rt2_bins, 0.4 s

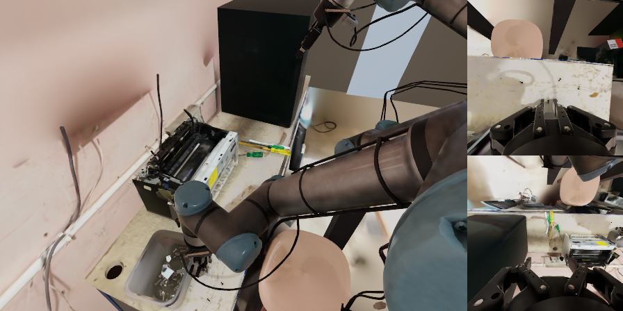R 365 -356 426, 46 0 -89, -1 100 0, 87. L 451 253 21, -1 0 -100, -9 100 0, 23. Camera 267 509 711, 27 -69 -67, -93 -36 0

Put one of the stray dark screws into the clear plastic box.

0 128 128 128 128 128 128 1 127 129 124 128 128 128 190
